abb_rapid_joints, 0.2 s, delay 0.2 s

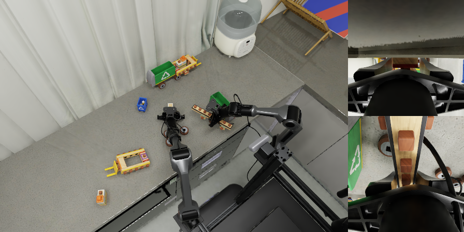R joints 34 89 -64 -16 42 25, 336 -120 100, 47 17 -87, -35 94 -1, 31. L joints -25 132 -84 21 -18 -15, 550 24 18, 76 -53 -38, 57 82 0, 52. Camera -135 486 1302, 43 -30 -85, -58 -81 0
T_ROB_R: MoveAbsJ [34.1,89.2,-63.5,-16.1,42.0,24.8], vmax, fine, tool0;
T_ROB_R: g_MoveTo 31.3;
T_ROB_L: MoveAbsJ [-25.1,131.6,-84.5,20.7,-18.2,-15.5], vmax, fine, tool0;
T_ROB_L: g_MoveTo 51.5;

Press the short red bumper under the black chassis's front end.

T_ROB_R: g_MoveTo 0.0;
T_ROB_L: MoveAbsJ [-25.1,131.5,-84.5,20.7,-18.2,-15.5], vmax, fine, tool0;
T_ROB_L: g_MoveTo 11.5;
